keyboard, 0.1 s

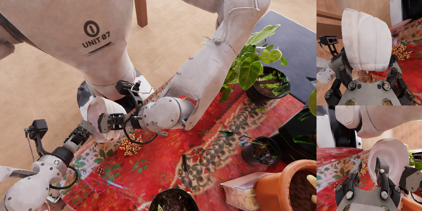R -251 540 163, 20 51 84, 66 -70 27, 39. L -149 521 171, -78 62 10, 62 74 26, 105. Camera 734, 0 91 42, 100 0 0

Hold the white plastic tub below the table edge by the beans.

R> d2 f2 w1 x4 L> x27
